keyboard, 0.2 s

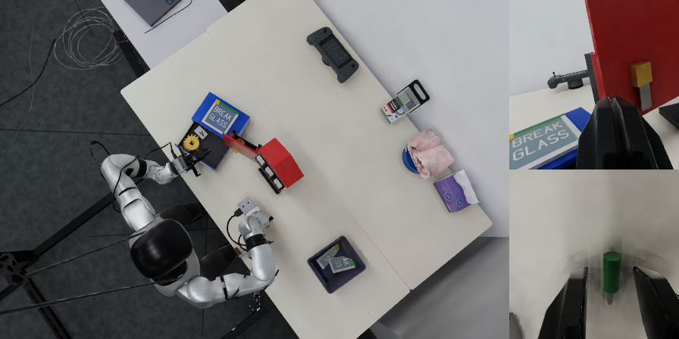R 16 1487 36, 0 100 -1, 80 1 60, 27. L -151 1363 264, 88 -22 41, 45 19 -87, 0. Camera 1504, 0 99 15, 100 0 0

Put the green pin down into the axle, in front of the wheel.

R> f3 x1
